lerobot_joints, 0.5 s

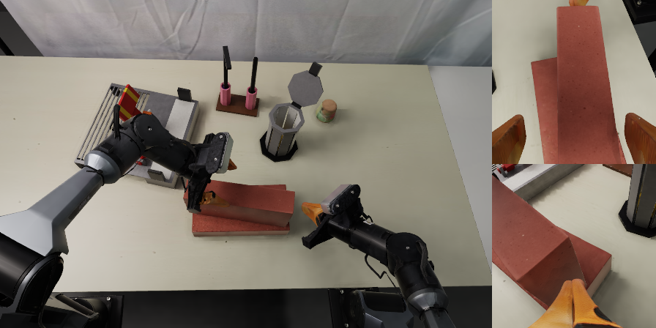R joints -6 55 -15 72 44 -87, 205 -175 153, 55 58 -60, 59 -78 -20, 0. L joints -28 98 -71 -49 64 95, 248 -1 191, -14 -66 -74, -98 20 1, 79. Camera 0 1 847, 41 -6 -91, -3 -100 5
{"right_j1.pos": -6.1, "right_j2.pos": 54.5, "right_j3.pos": -14.5, "right_j4.pos": 71.7, "right_j5.pos": 44.0, "right_j6.pos": -86.9, "right_grip.pos": 0, "left_j1.pos": -28.2, "left_j2.pos": 98.3, "left_j3.pos": -70.9, "left_j4.pos": -48.9, "left_j5.pos": 64.4, "left_j6.pos": 94.8, "left_grip.pos": 79}

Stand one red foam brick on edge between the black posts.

{"right_j1.pos": -6.1, "right_j2.pos": 54.5, "right_j3.pos": -14.5, "right_j4.pos": 71.7, "right_j5.pos": 44.0, "right_j6.pos": -86.9, "right_grip.pos": 0, "left_j1.pos": -29.5, "left_j2.pos": 99.0, "left_j3.pos": -60.9, "left_j4.pos": -54.3, "left_j5.pos": 55.5, "left_j6.pos": 101.6, "left_grip.pos": 80}
